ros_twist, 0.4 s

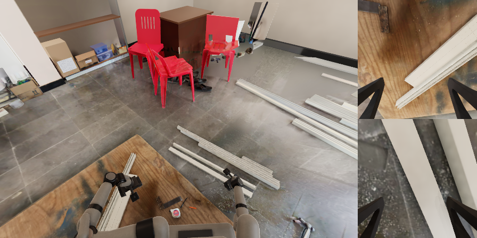R 502 -310 23, 27 15 -95, 54 -84 3, 88. L 362 391 284, 0 0 -100, -53 85 0, 89. Camera -48 72 1340, 70 1 -71, -1 -100 -3

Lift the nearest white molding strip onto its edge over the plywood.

right_twist: {linear: {x: 0.025, y: 0.007, z: 0.001}, angular: {x: 0.07, y: -0.05, z: -0.10}}
right_gripper: {position: 0.089}
left_twist: {linear: {x: 0.000, y: 0.000, z: 0.000}, angular: {x: 0.00, y: 0.00, z: 0.00}}
left_gripper: {position: 0.089}
